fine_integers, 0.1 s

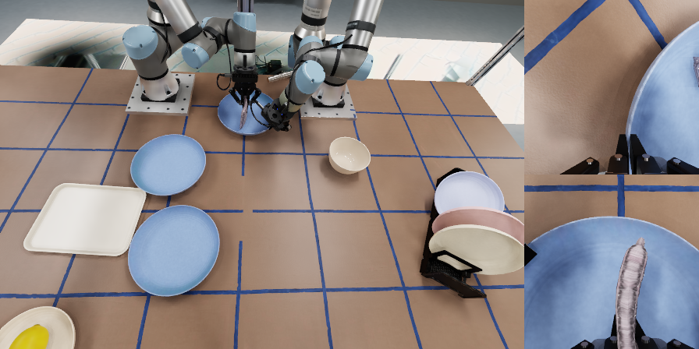R 132 1 51, 39 0 -92, 0 -100 0, 6. L 205 105 37, -24 -27 -93, -62 -70 36, 4. Camera 813 17 707, -50 6 -87, 2 100 6
13186,114,5079,30781,52,6263,636,20459,10505,3750,26113,-9875,-1908,430

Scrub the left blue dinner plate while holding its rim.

13791,2261,5094,30797,57,6230,32,20460,10506,3749,26096,-9872,-1891,20
